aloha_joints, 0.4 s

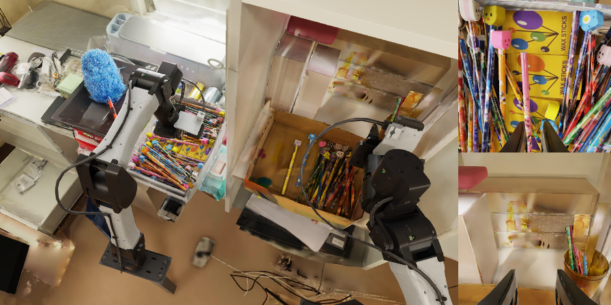R joints 30 66 85 -28 33 4, 339 -220 458, 99 -6 -13, -6 -100 1, 29. L joints -2 104 111 -89 10 88, 352 270 220, 12 -17 -98, -99 0 -13, 13. Camera -97 -2 962, 50 13 -86, 28 -96 2
[-0.036, 1.817, 1.935, -1.555, 0.166, 1.534, 0.14, 0.526, 1.154, 1.487, -0.488, 0.578, 0.075, 0.29]

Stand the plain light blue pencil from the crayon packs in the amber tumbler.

[-0.024, 1.775, 1.953, -1.588, 0.174, 1.546, 0.14, 0.535, 1.153, 1.484, -0.473, 0.558, 0.082, 0.30]
